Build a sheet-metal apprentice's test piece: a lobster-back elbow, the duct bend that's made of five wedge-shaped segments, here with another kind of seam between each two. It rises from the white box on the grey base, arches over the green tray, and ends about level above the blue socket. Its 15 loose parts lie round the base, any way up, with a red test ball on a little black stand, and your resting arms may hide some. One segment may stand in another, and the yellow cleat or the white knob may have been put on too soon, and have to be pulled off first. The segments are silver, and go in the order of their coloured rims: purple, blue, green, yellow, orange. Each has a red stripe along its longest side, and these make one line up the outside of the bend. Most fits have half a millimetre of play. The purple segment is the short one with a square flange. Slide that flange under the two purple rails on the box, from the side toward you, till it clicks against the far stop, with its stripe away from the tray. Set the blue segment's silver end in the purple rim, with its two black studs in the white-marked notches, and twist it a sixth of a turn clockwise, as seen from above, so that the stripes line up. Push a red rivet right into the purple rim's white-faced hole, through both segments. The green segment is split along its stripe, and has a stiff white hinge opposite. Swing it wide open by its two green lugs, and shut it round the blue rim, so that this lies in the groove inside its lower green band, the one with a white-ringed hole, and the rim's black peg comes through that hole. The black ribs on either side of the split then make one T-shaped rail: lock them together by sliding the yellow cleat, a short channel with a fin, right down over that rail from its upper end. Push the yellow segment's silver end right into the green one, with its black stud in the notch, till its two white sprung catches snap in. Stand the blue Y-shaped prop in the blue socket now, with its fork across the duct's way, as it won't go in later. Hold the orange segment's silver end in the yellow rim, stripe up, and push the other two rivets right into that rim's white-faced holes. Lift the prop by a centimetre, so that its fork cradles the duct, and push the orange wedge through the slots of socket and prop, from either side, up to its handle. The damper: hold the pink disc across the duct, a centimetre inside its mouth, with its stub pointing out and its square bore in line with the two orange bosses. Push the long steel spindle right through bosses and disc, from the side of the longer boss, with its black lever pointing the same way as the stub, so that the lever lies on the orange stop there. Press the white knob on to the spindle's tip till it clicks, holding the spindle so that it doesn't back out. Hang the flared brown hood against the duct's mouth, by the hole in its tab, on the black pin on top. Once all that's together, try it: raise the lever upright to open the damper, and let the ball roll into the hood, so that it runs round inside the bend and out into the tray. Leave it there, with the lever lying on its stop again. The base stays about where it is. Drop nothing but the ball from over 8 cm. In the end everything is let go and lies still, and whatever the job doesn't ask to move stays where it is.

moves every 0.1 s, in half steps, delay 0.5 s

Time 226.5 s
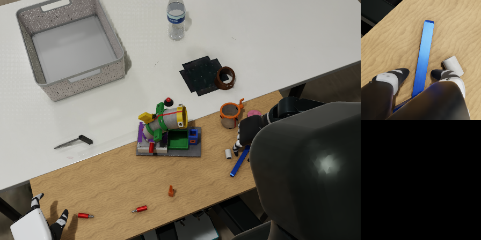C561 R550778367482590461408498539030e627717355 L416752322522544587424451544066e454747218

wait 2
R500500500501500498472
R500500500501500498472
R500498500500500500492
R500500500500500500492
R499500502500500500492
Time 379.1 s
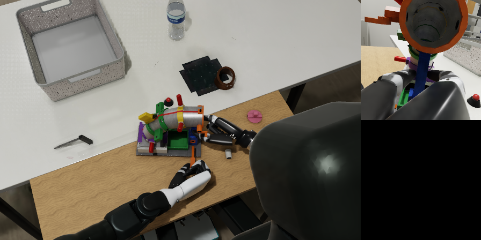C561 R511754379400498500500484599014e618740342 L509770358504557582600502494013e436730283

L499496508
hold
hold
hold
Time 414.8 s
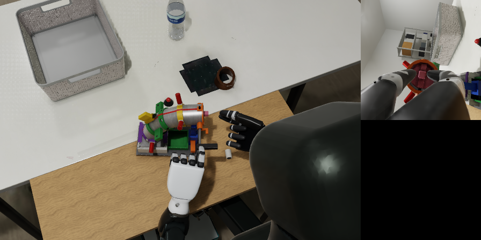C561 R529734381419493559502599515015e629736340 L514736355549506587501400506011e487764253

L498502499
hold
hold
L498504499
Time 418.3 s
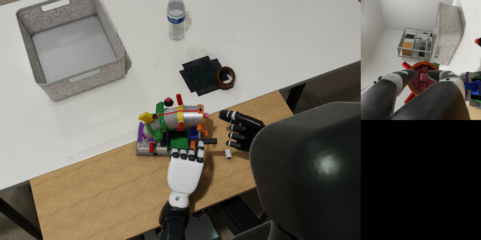C561 R529734381419493559502599515015e629736340 L514737360549501587500400502011e487763259

hold
hold
L499500502
L500498506
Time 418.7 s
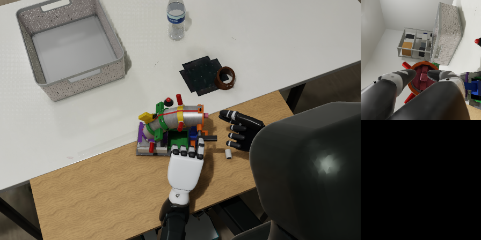C561 R529734381419493559502599515015e629736340 L514737362549501587500400502011e488763261

L501498509501500498494
L500498511
L500500511
L500500500
L500500500
hold
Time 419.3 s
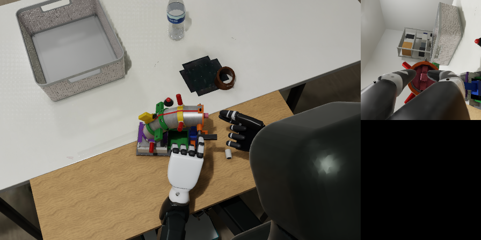C561 R529734381419493559502599515015e629736340 L514737363549501587499400502011e488763263

hold
L500500500500500494494
L500500504498500488494
L500500504499500487494
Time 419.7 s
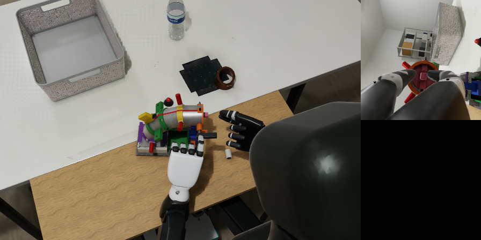C561 R529734381419493559502599515015e629736340 L514737364549500587499400501011e488763264

L501500503500500489494
L502502501500500500494
L500502500501500509494
L500502500499500513494
L502500501499500513494
L502500505499502502494
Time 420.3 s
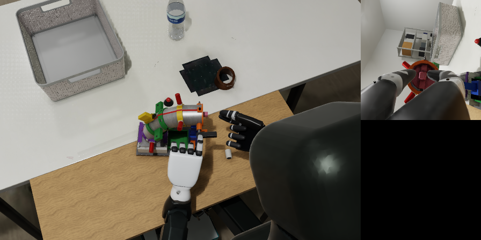C561 R529734381419493559502599515015e629736340 L514737364549497587491400501011e490763264

L501500507501502492494
L503500508502502496494
L501502507500500504494
L501498507500500506494
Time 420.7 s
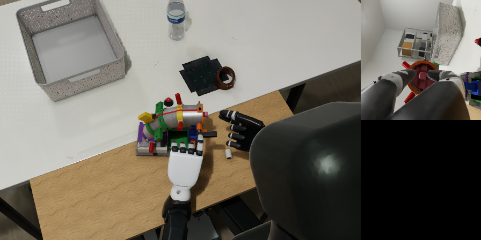C561 R529734381419493559502599515015e629736340 L514737364548499587495400501011e490763264

L501496507
L502498505
hold
hold
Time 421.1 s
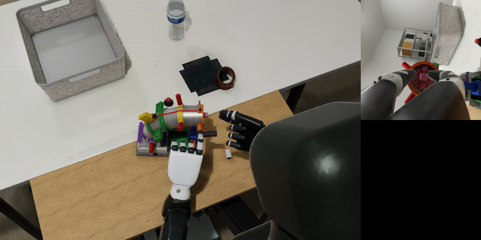C561 R529734381419493559502599515015e629736340 L515737365549498587494400501011e489762265

hold
L500500500
hold
hold
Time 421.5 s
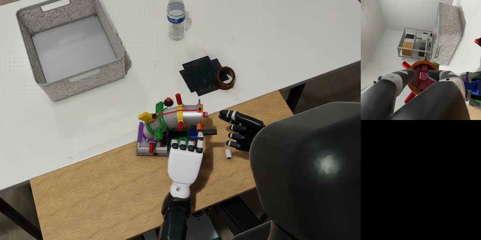C561 R529734381419493559502599515015e629736339 L514737366549499587496400501011e489762266

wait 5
R503476486516500502513
R507452473532500507513
R507448462537496509509
R507456462536494508505
R506464464536494506500
R506466466536494506500e513518469
R501472466534492506500e510516470
R502472468534492506500
R498474467535490504500
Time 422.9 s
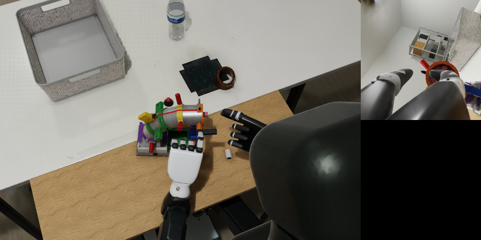C561 R530725377420477555498593536023e631737337 L514737366549499587496400501011e489762266

R498478467536490502500
R499482465536490502500
R498486467536490502500
R498488467537488500500
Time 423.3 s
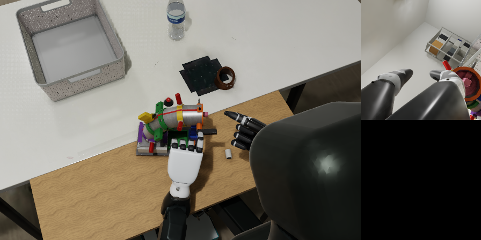C561 R532717371419459543492579560023e634739332 L514737366549499587496400501011e489762266

R500488470537488500500
R500490470535488499500
R498492467536488497500
R499496465538488498500e502500494
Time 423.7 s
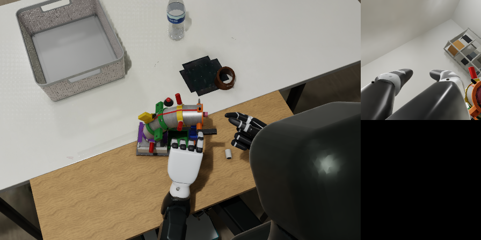C561 R531710364419447524484560578023e636739330 L514737366549499587496400501011e489762266

R498496467538486498500e500504496
R498500469536488497500
R498502469536488497500
R498502467536486495500
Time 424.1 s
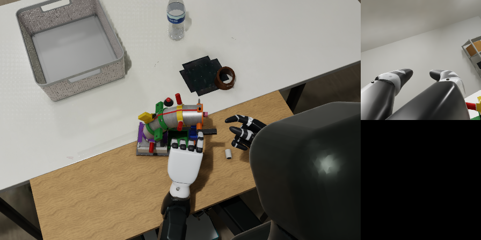C561 R531707357418443502477538590023e637738330 L514737366549499587496400501011e489762266

R498506469537484494500
R498508469537484494500e493500506
R497510471537484494500e490506504
R498514473535486493500
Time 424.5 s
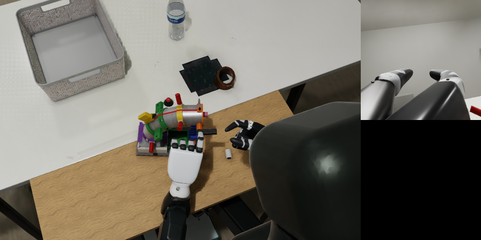C561 R530707349418448478468511594023e638737330 L514737366549499587496400501011e489762266

R497520471536486491500
R498516473538484492500
R500520474536484491500e487500512
R500524478537486489500e485504509
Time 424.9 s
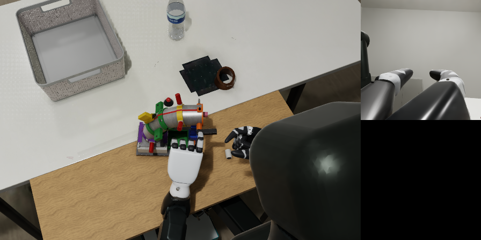C561 R531708342419461456457488590023e638736332 L514737366549499587496400501011e489762266

R499524482536486491500
R499530482535484488500
R500528485537486489500
R501532487538486487500e485498515
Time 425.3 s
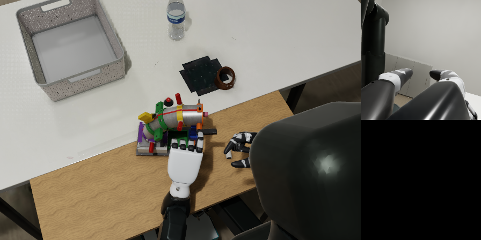C561 R530713336423479440446470579023e636735334 L514737366549499587496400501011e489762266

R505532489536486487500e483500515
R502532494536488487500
R502534494536486487500
R503534497538486487500
